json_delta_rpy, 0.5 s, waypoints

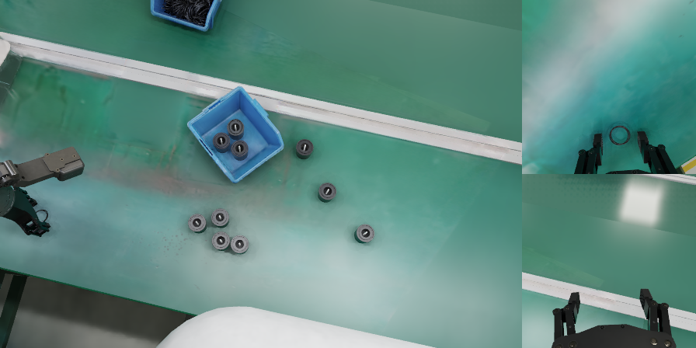R 460 -339 206, 77 19 -60, 26 -96 3, 72. L 198 467 18, 0 0 -100, -69 -72 0, 43. Camera 126 45 903, 25 5 -97, 21 -98 0

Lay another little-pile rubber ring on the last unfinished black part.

{"left": {"position": {"x": 0.2, "y": 0.1, "z": -2.7}, "rotation": {"roll": -0.1, "pitch": 0.0, "yaw": 0.0}, "grip": 0.57}}
